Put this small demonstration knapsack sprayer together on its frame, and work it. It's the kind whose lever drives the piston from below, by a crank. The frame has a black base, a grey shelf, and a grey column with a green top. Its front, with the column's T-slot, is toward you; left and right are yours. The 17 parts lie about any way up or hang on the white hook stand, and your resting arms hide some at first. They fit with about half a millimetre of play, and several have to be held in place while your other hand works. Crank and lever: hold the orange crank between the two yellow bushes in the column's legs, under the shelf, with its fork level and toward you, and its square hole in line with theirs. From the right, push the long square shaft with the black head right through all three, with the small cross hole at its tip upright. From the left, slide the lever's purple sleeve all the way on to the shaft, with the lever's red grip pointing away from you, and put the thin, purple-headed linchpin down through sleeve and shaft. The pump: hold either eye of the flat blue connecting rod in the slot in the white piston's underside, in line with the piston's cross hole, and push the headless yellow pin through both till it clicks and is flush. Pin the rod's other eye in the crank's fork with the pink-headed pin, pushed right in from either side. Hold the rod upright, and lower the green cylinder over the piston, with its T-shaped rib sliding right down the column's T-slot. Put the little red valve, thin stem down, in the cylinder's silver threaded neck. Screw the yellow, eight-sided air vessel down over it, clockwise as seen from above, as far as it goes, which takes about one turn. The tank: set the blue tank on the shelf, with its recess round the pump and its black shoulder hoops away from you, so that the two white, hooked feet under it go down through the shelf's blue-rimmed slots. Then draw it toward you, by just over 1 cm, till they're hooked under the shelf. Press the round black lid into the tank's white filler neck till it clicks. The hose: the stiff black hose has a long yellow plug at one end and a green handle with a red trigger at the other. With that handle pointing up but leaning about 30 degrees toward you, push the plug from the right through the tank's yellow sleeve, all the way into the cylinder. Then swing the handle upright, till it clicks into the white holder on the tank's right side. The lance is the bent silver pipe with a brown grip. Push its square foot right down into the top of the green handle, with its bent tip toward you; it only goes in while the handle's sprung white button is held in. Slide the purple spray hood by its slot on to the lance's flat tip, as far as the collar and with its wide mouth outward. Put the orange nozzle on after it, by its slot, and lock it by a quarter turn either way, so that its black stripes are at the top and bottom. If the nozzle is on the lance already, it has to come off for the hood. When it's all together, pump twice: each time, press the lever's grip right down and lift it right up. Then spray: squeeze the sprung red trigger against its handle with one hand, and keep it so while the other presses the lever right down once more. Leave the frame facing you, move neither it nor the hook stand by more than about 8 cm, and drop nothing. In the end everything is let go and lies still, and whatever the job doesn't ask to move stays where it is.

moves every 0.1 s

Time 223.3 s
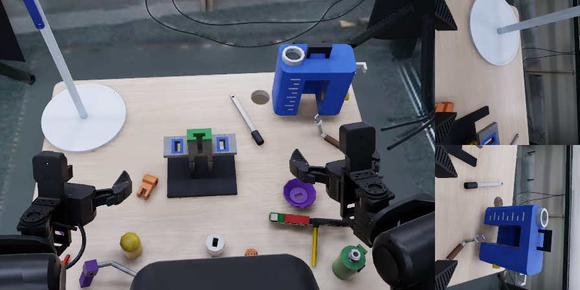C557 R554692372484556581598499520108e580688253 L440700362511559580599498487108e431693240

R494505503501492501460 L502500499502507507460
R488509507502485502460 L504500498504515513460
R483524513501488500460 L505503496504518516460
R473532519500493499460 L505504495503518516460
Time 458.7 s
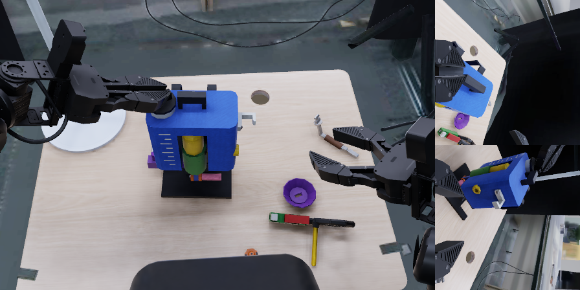C557 R548667357435543562569501572064e585686252 L477652375575551542549501413012e389649284

L499507500
L499505500
L499505500
L499505500
L499504500
L499504499
L499504499
L499504499
L500502500
L500500500500500500490
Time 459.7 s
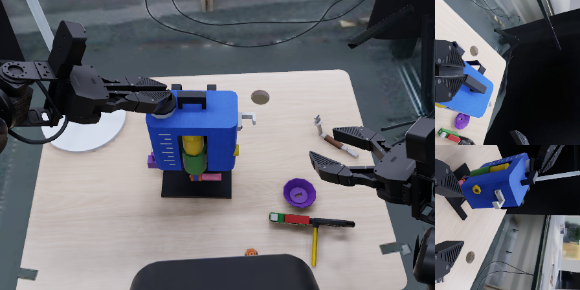C557 R548667357435543562569501572064e585686252 L477653375575551542549501413012e389650284

L500500500500500500518
L500501500500500500518
L500500500500500500516
L500498500500500500507
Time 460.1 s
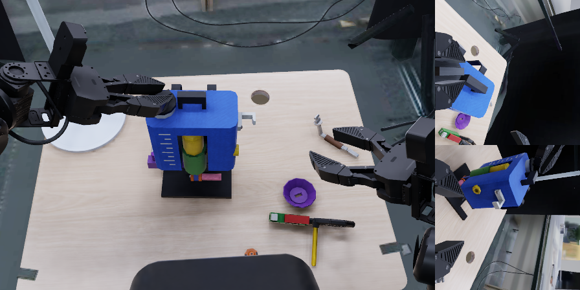C557 R548667357435543562569501572064e585686252 L477653375575551542549500413028e389650284

hold
hold
hold
hold
L493489496
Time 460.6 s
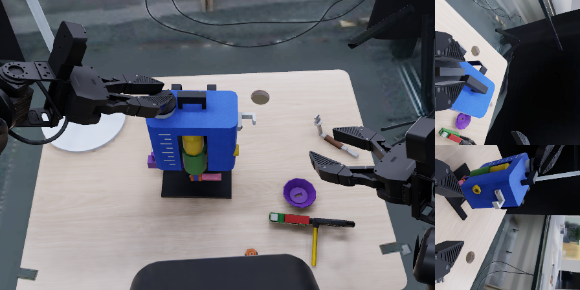C557 R548667357435543562569501572064e585686252 L476653374575552541549500413029e389649284

L485479491
L482470487
L485469483503501499500
L498482475504503499513
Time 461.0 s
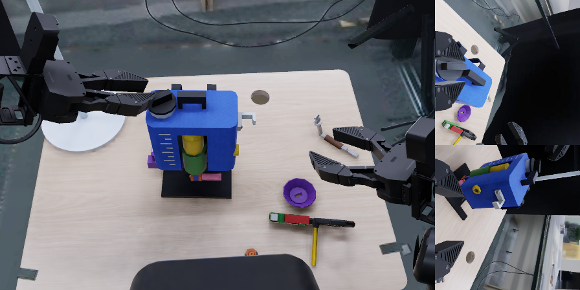C557 R548667357435543562569501572064e585686252 L471644368576551541548501412030e385646281

L508497469504504499513
L515505465503505499511
L509503478502503500500
L511507480503503500500
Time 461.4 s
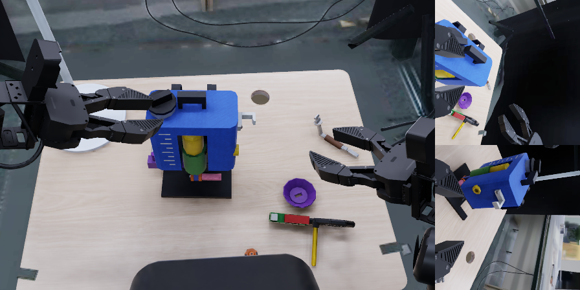C557 R548667357435543562569501572064e585686252 L475645357578549539543504410042e382648274

L515511477504504499500
L519516471503506498500
L512511481502504499500e501512488
L513515487503504499500e503513490
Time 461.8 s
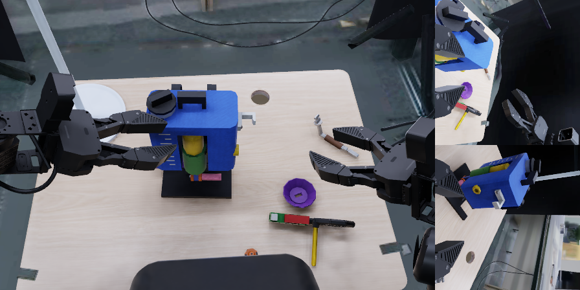C557 R548667357435543562569501572064e585686252 L480650349581547536538506408042e381652269

L519520487505506499500
L523528483504508499500
L516520487502506499500
L515520489501505498500
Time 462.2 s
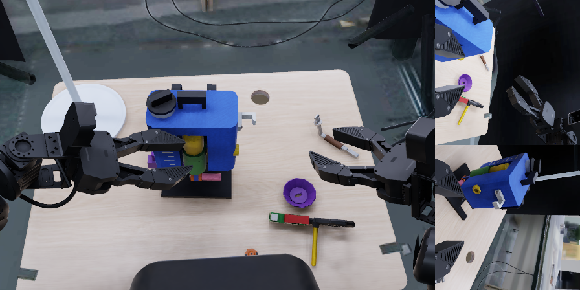C557 R548667357435543562569501572064e585686252 L488658345584543532530512405042e383657265

L519523490504506498500
L523530487503508499500
L516521490501506499500
L515520491502505498500
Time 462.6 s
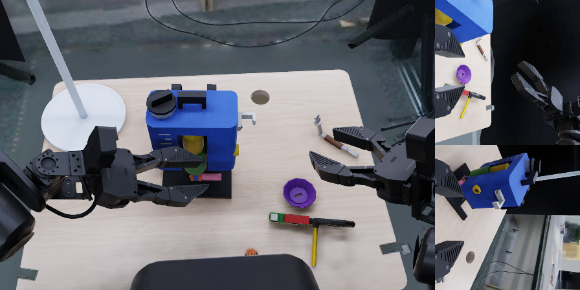C557 R548667357435543562569501572064e585686252 L495667341588540527522516404042e385661263

L518524490504506498500
L523530486503507499500
L515520491502505499500
L515519491502505498500
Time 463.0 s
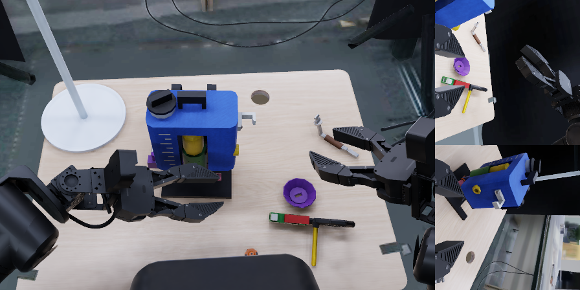C557 R548667357435543562569501572064e585686252 L502676338590538522514521403042e388666262

L518524491504506499500
L523530486503508499500
L515519491502505499500e513514498
L514520494502504498500e514514498
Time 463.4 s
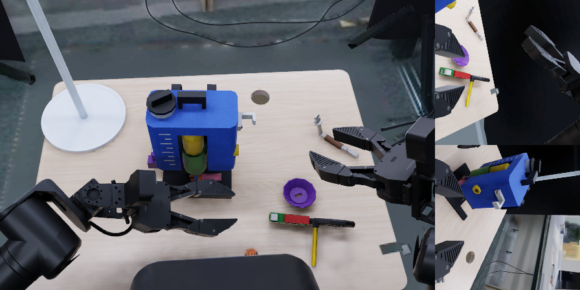C557 R548667357435543562569501572064e585686252 L509686334592536516507525404042e393671262

L517524496504506498500
L521532494503507499500
L514520497502505499500
L511519504502504499500
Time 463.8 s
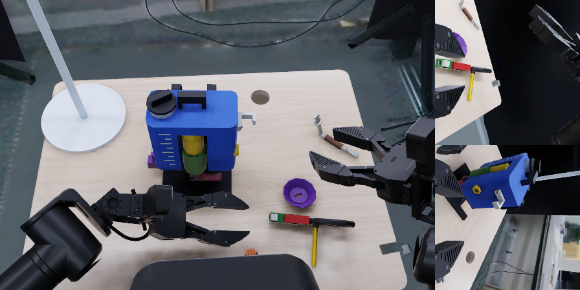C557 R548667357435543562569501572064e585686252 L515696333594534510499529404042e400676264

L512524512504504499500
L515529513503505499500
L510521510502503499500
L506516511502502500500
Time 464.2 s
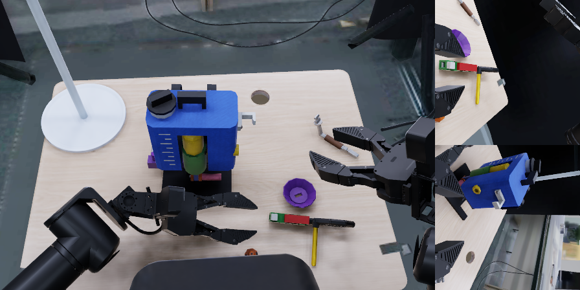C557 R548667357435543562569501572064e585686252 L520705337594532506495533406042e408680268

L505514512502502500500
L506512512502502499500
L504510509
L503508507501501500500
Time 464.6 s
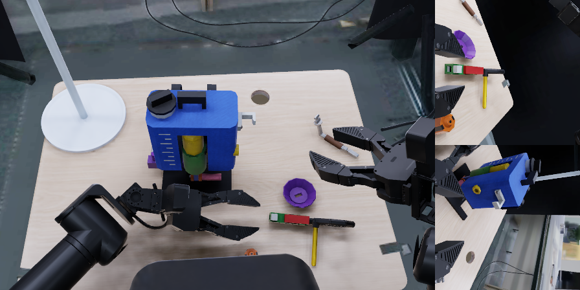C557 R548667357435543562569501572064e585686252 L522710341595532504493534406042e413681272

L503506506
L503505506501502500500
L503505505
L502504506
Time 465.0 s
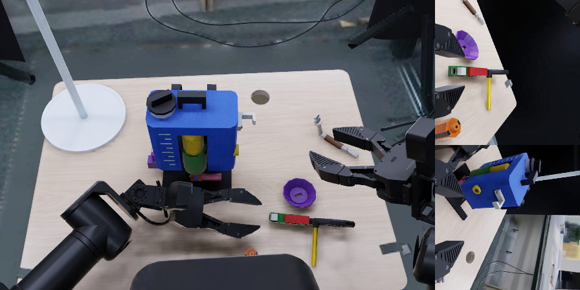C557 R548667357435543562569501572064e585686252 L523713343595532503491535407042e416681275

L502504504501501499500
L502502503
L501501502
hold
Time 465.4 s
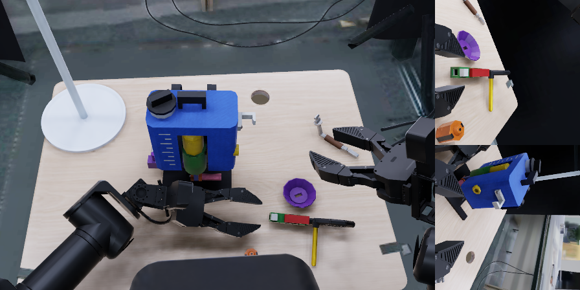C557 R548667357435543562569501572064e585686252 L523714344595531502491535407042e418681276

hold
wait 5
L510505500
L518510501
L519510500
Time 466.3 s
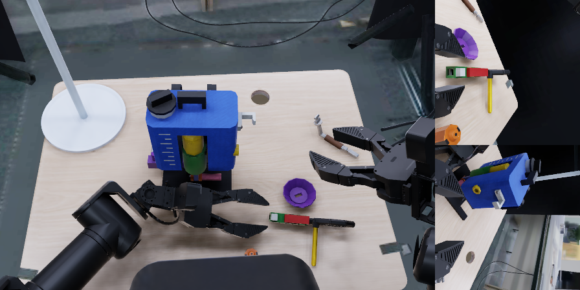C557 R548667357435543562569501572064e585686252 L527715344595531502490536407042e421682277

L514509501
L512507501
L511506501
L509504501
